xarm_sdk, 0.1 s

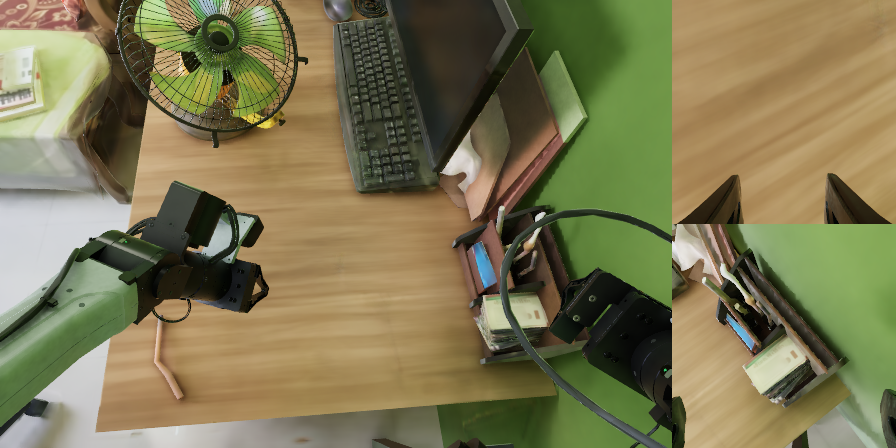R 159 -349 296, 56 -29 -78, -57 -82 -10, 98. L 283 40 72, 14 -39 -91, -36 -88 32, 42. Camera 95 -61 675, 43 -6 -90, -7 -100 3
right.set_servo_cartesian([159.4, -349.5, 296.1, -172.5, -38.2, -39.6])
right.set_gripper_position(849)
left.set_servo_cartesian([282.7, 40.0, 71.8, 160.6, -15.2, -17.2])
left.set_gripper_position(367)

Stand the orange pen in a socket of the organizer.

right.set_servo_cartesian([159.1, -349.5, 296.2, -172.6, -38.3, -39.5])
right.set_gripper_position(850)
left.set_servo_cartesian([268.7, 77.0, 73.4, 165.3, -9.9, -11.5])
left.set_gripper_position(378)
